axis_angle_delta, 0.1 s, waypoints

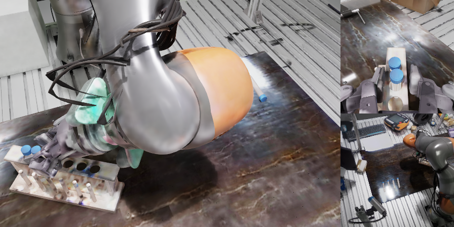R 447 -186 109, -48 -67 -57, -81 59 -1, 36. Camera 866 -88 607, -60 27 -75, 41 91 0

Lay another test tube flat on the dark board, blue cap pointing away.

position: 0.0 -0.1 0.7; rotation: 0.37 0.74 -0.57 0.4; gripper: 0.0
